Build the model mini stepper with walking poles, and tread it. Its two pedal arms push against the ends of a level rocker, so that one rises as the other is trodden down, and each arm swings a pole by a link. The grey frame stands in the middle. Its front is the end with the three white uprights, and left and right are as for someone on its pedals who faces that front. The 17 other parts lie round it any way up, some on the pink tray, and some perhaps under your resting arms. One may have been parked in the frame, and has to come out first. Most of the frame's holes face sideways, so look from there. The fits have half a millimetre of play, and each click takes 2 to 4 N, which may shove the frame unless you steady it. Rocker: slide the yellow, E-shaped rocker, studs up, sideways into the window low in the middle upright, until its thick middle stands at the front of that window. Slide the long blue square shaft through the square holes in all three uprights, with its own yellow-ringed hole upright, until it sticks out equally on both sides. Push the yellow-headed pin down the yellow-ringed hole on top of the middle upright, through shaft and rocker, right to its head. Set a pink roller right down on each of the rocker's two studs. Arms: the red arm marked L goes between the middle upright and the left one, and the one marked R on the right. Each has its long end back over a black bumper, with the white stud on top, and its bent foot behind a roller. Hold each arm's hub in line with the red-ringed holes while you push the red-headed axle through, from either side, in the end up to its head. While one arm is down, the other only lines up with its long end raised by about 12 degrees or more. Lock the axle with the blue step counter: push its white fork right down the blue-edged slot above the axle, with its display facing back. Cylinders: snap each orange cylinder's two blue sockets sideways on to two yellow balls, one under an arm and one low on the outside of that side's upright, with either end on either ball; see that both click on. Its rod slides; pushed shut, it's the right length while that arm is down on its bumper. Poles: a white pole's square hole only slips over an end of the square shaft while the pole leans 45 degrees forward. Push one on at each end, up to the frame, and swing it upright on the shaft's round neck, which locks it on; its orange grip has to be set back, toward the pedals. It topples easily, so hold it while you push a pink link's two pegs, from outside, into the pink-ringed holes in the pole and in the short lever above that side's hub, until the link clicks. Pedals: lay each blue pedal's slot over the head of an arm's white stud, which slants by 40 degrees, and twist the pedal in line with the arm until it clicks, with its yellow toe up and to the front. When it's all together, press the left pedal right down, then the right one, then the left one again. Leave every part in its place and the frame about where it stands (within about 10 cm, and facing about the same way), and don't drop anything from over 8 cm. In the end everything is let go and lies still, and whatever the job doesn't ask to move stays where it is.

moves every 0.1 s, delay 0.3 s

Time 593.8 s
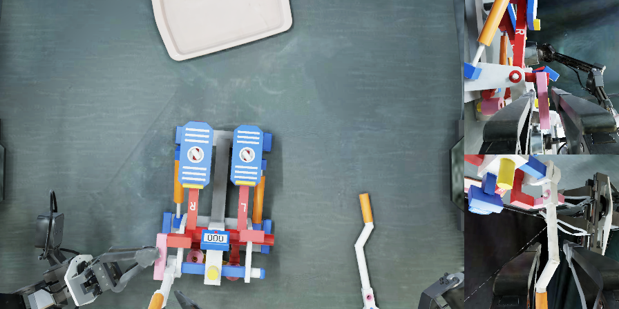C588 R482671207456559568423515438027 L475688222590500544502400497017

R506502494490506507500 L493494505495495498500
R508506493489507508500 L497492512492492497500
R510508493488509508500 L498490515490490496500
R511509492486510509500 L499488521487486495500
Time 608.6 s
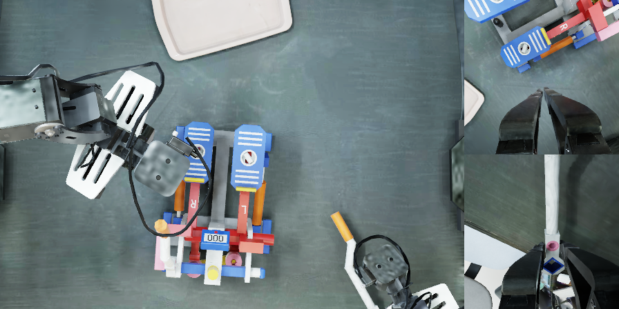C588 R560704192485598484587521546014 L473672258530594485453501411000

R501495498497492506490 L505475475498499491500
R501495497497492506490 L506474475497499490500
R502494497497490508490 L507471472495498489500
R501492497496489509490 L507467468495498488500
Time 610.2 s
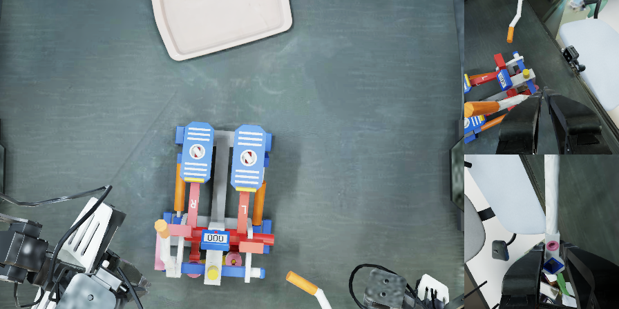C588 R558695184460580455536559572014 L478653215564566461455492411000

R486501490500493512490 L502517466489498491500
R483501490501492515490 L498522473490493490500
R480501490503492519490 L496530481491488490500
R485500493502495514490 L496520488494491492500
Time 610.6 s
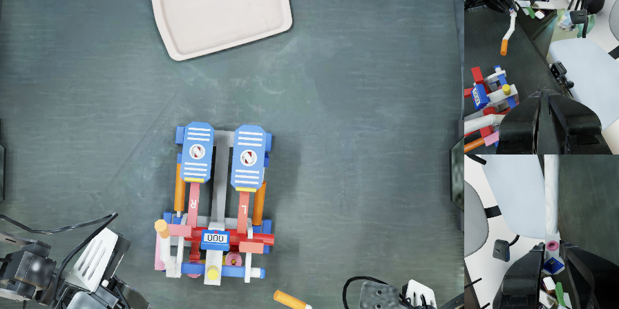C588 R554695181454574451523563574014 L479659205570555455455485412000

R485501497503498513490 L493521500498490493500
R483500499504499514490 L491525512500486494500
R484500499503499512490 L491523510501488494500
R484500501504499513490 L489522515503488495500
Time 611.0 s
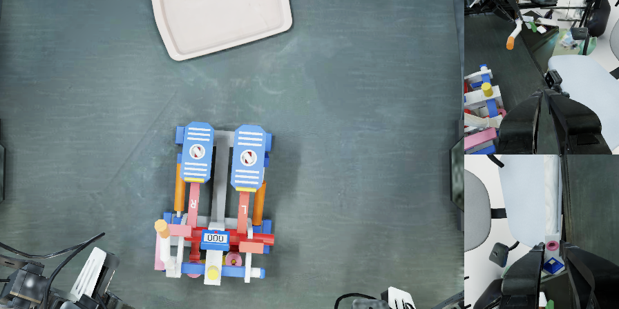C588 R548695177446566448503564577014 L477668200580543459463482409000

R482500502506498515490 L487522522505487494500
R483499502506498514490 L488519520505489495500
R483498504508499516490 L489518521507490495500
R480498506510499518490 L488519523508490495500
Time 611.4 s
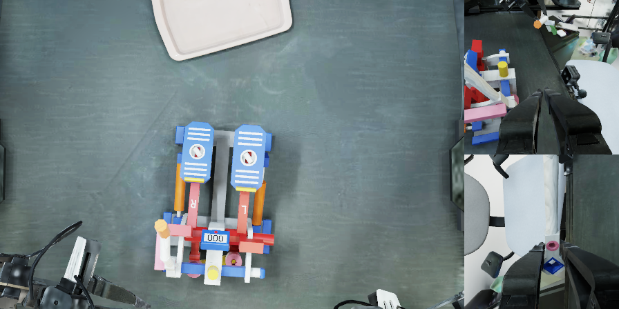C588 R543695176438559449492560580014 L474677206588539474478486404000

R479498508511500519490 L490521519507492496500
R478498510512501519490 L492523513506495497500
R479497513513502519490 L496521505503498498500
R481497514514502518490 L498518499
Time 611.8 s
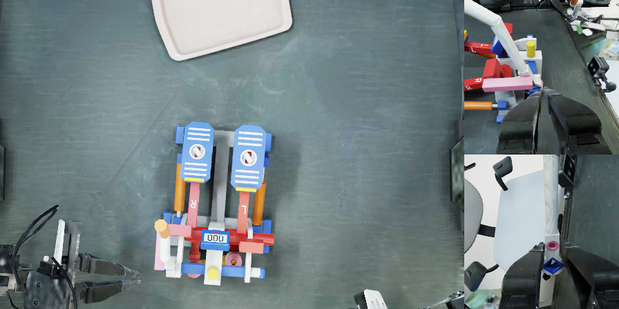C588 R538695177428552453479549585014 L469684214593536490491495401000

R483496515515503517490 L499515496
R484496516516504517490 L499511495
R485495517516505516490 L501507494
R486494518516505516490 L504503494
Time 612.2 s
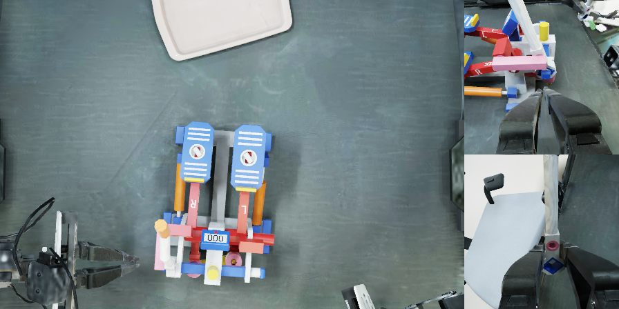C588 R531696181418542461471528592014 L468692218594534495496498400000

R487494519517505515490 L508500495
R489494519517505514490 L511498495
R491494520518506513490 L515497495
R492493520518506513490 L518497495
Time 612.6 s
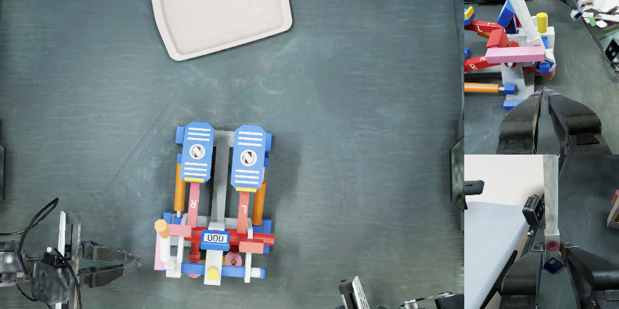C588 R527695187409532473472503596014 L468695217594535495494500400000

R494492520518506512490 L513497495
R495492521519507512490 L509496495
R496492521519507511490 L505496495
R497491520519507511490 L504497496
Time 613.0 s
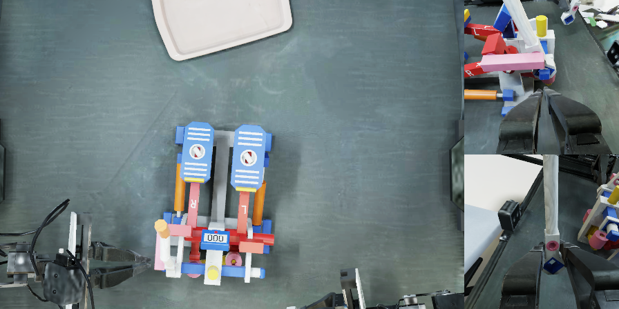C588 R524694193404523484479478595014 L472695217594535494494500400000

R498491521519507510490 L504496495
R499491520518508509490 L504496496
R501492517516507508490 L503496498
R501492515513506507490 L502498498
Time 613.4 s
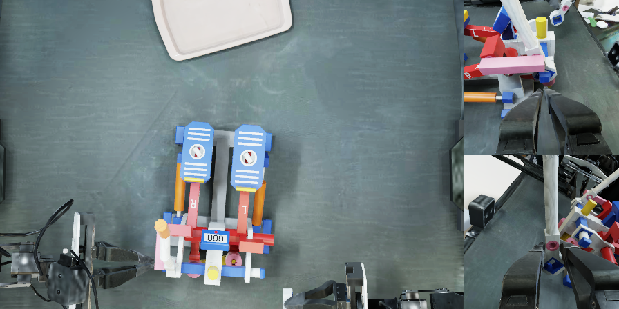C588 R523693199401513495490453588014 L473695217594535494494500400000

R501493512511505506490 L501498498
R501493510509504505490
R497494508506504504490
R494495508505503503490
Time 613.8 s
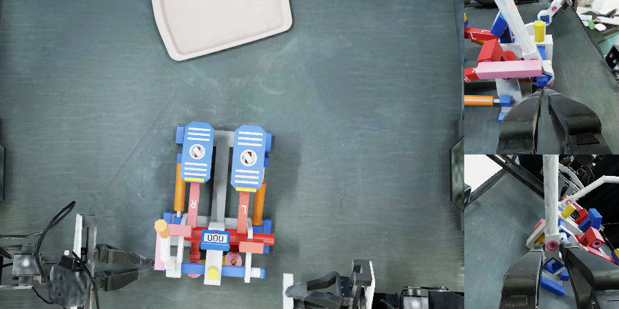C588 R523691204400505504500437578014 L473694216594534494494499400000

R491496506503502502490
R490496506
R489496507
R490497506
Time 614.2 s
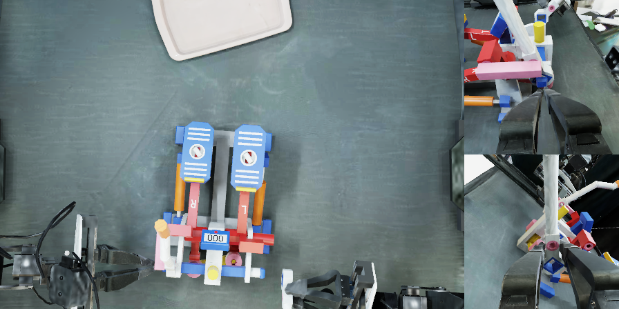C588 R522691205400501506504431572014 L474694216594534494494499400000

R490497505
R491497506
R494496505
R497497506
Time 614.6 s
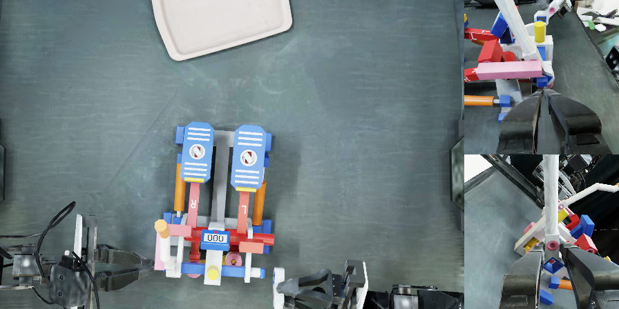C588 R519690205400500507504431572014 L474694216594534494494499400000

R498497506
R498497505
R498497506
R499496505
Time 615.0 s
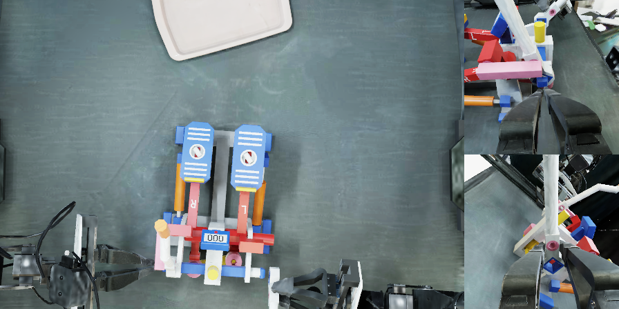C588 R517690205400501506504430572014 L474694216594534494494499400000

R499497504
R499497503
R500498503
R500498501
hold
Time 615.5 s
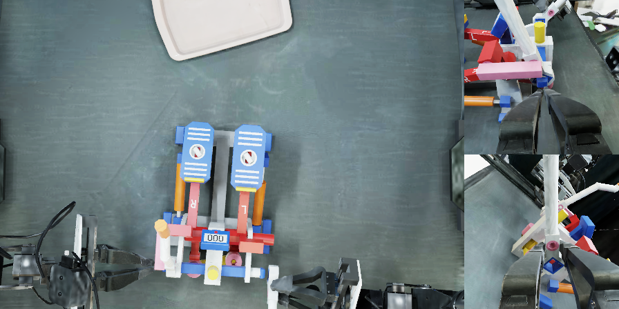C588 R517690206400500507505430572014 L474694216594534494494499400000

hold
hold
hold
hold
hold
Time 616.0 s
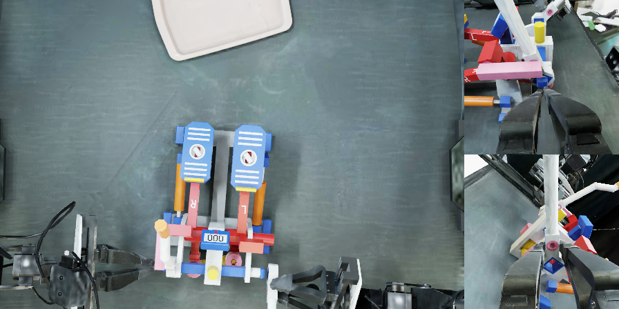C588 R517690207400500508506430572014 L474694216594534494494499400000

hold
R499500500 L502500500500501500500
R498500500499499500490 L505500501
R497500500 L504501501
R495500501498499499490 L503501502
R494501502 L501502501
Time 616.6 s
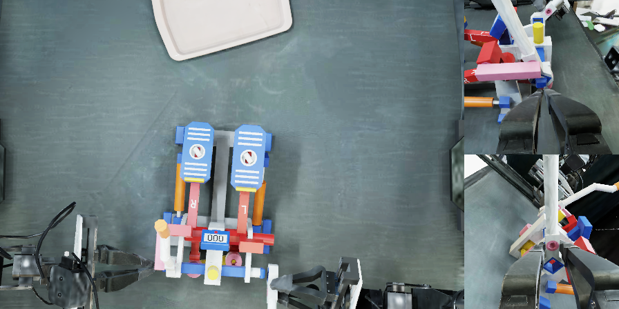C588 R517689207400500508506430572014 L474694215594534493493499400000

R493500502 L500502501
R493501500 L500502502
R493501500 L500502501
R495501500 L501501502
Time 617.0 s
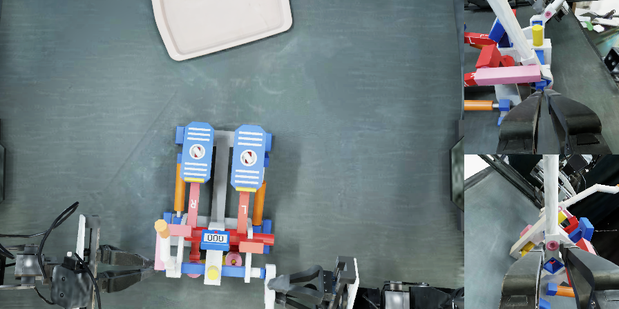C588 R515689207400500507504431572014 L475694215594533492492499400000

R497501500
R497500500
R498501499
hold
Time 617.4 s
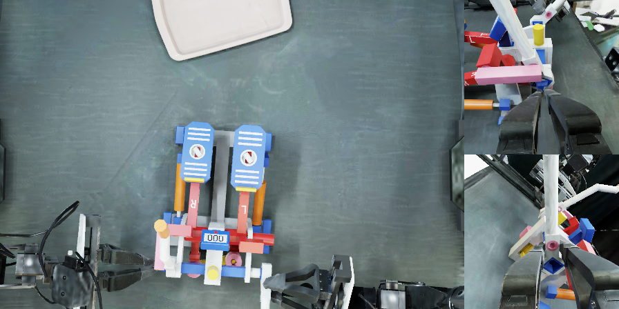C588 R514689207400501507505431572014 L475694216594534493493499400000

hold
hold
hold
hold
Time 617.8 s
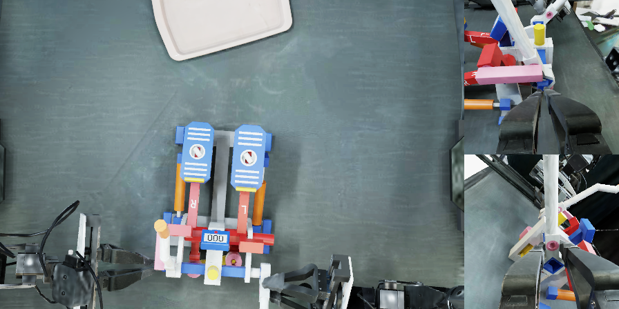C588 R514689207400501507505432573014 L475694216594534493493499400000

hold
R498500500
R496500500
R495500500
R495500500
R495500501500499500490
R494500500
R494500500
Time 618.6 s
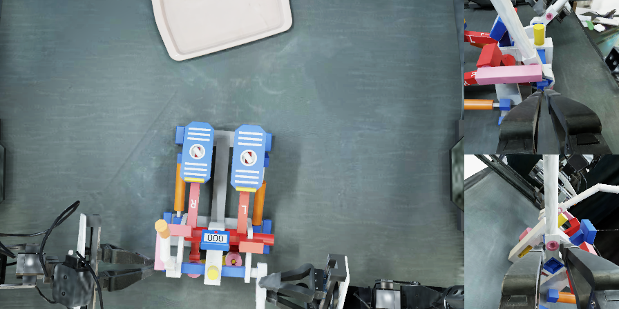C588 R512689207400500507505432573014 L475694216594534493493499400000

R495500500
R497500500
hold
hold
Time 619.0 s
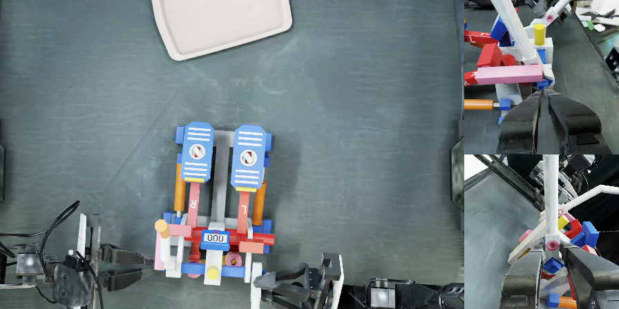C588 R510689208400500506504432573014 L475694216594534493493499400000

hold
R500499500495500501490 L491501501
R500499502490500501490 L482500501
R501498502485500501490 L478495501500501499522
R501497503484500502490 L479490500501501498522
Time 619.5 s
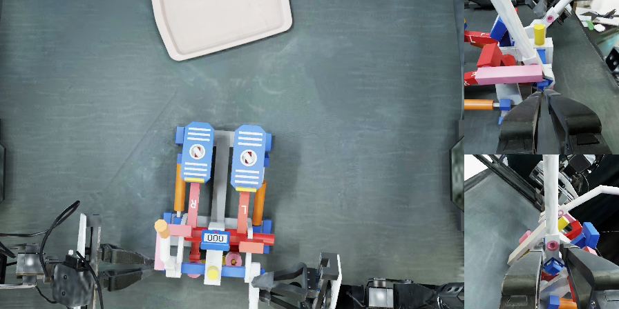C588 R510689208400500506504433574014 L475694216594534493493499400000

R501497503484499502490 L479481505502500496515
R502498504483499501490 L477475506502499496500
R502498503485499501490 L473472509501499497500
R502498503488500501490 L470474512500499498500
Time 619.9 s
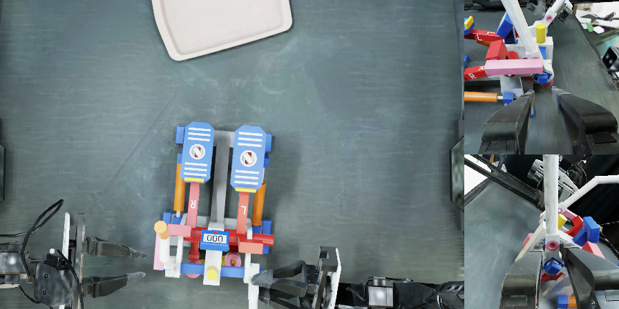C588 R510689208400499507506447584014 L469691217595532494494499400020

R502498502489500501490 L469475514
R502499502493499500490 L478486509
R502499502492499500490 L482486513499497502500
R502499503490500501490 L481482519500494504500
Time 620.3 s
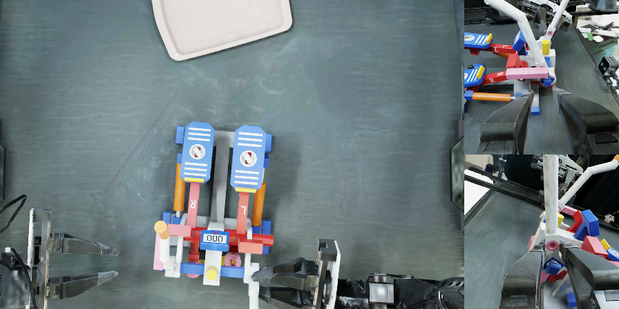C588 R510688209400499507506463593014 L461680220596527496495500400021

R502499503490500501490 L482482517499494504500
R502498503490500501490 L497478513498491502500
R502498503489499501490 L511473511498488501500
R503499503489499501490 L517471512499487499500
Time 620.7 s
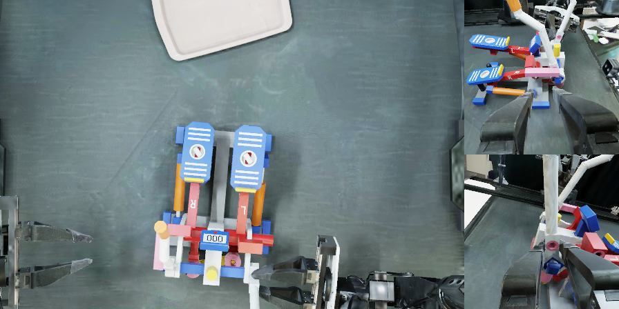C588 R510688210400499507507474596014 L454673226596529500500500400021

R502499503489500501490 L520470515499485499500
R503499503489500501490 L521471516500485499500
R502498504490500501490 L521473516501485499500
R503500503490499500490 L521473518501485499500
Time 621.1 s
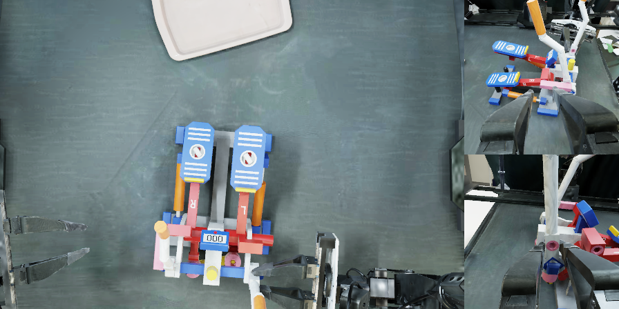C588 R510688211400499507507488599014 L457664230595529513515496401021

R502499504489500501490 L520472520501485499500
R502499503490500501490 L519473520500486499500
R502499504490500501490 L518473522500485499500
R502499504489500501490 L518473523500485500500
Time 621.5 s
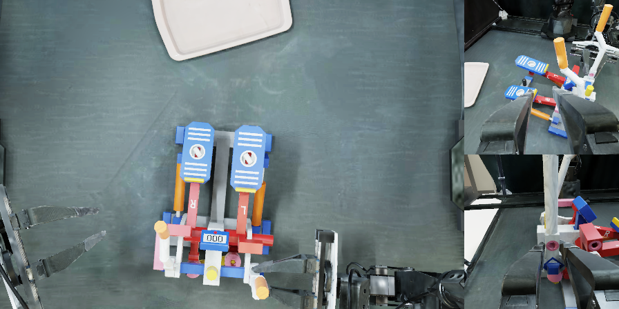C588 R510688212400499507507503600014 L463654237591528531533496406021

R503499503490499501490 L516474523500486500500
R503499503489499501490 L518478526499484500500
R503500504487499501490 L520481528498483501500
R502499503491500501490 L516487523499486501500
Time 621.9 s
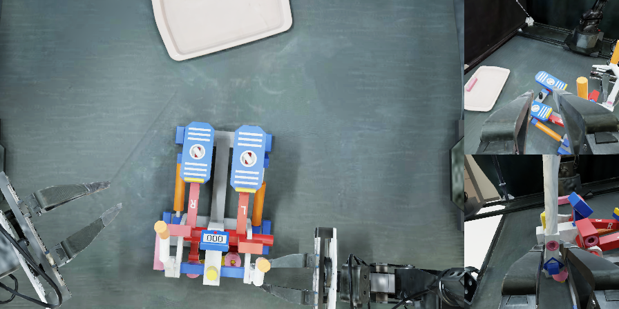C588 R510688213400499507507517598014 L469645245584528547550495414021

R503500503491500501490 L518497523497486502500
R502499504489500501490 L522505523495485504500
R502499504491500501490 L519505520496488503500
R503500503494500501490 L518510520496488503500
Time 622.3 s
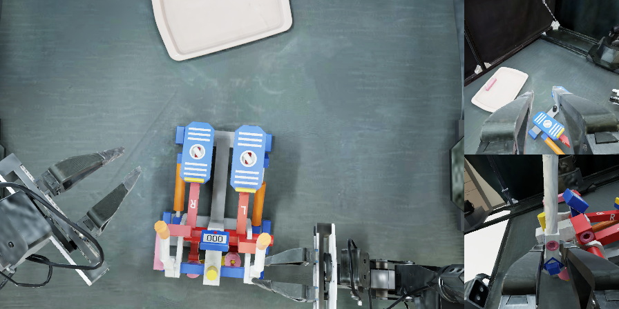C588 R510688214400499507506532595014 L475640255572530562566494426021

R503500502495500501490 L520515520495487503500
R502500502496500501490 L519515520495488503500
R502499502 L518517522495488503500
R502499502 L518519524495487502500
